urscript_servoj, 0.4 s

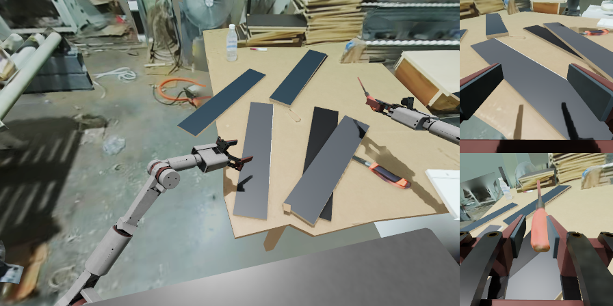R joints 114 -7 -127 -91 95 5 2, 634 -650 194, 95 11 -31, 3 -97 -24, 27. L joints -100 -102 136 -97 -23 49 25, 580 -158 104, 36 -85 -39, -92 -39 -1, 78. Torso joints 542. Base. Head -12 52. Camera 113 -11 696, 61 -13 -78, -20 -98 0
servoj([1.9838, -0.1277, -2.2079, -1.5864, 1.6531, 0.0956, 0.0425]) # right
rq_move(166) # right
servoj([-1.7383, -1.7820, 2.3790, -1.6933, -0.4010, 0.8593, 0.4343]) # left
rq_move(0) # left
set_torso([0.542])
set_base([0.000, 0.000, 0.0000])
set_head([-0.2094, 0.9064])

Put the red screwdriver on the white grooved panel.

servoj([1.8123, 0.0864, -2.1518, -1.6800, 1.7939, -0.1063, 0.1045]) # right
rq_move(255) # right
set_base([0.000, 0.000, -0.0021])
set_head([-0.2075, 0.9049])
